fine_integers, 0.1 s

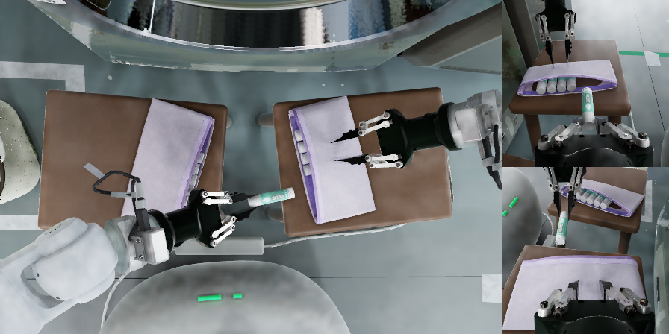R 459 -196 288, -17 68 -71, 97 25 0, 30. L 371 -48 283, 17 -79 -59, -98 -18 -4, 18. Camera 452 -2 956, -3 -6 -100, 0 -100 6
45862,-19641,28797,-15024,-19401,-6227,3027,37136,-4800,28340,18240,-15486,9743,1804

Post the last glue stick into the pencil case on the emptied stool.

45861,-19655,28798,-15044,-19396,-6225,2982,37432,-5298,27887,18333,-14984,9855,0
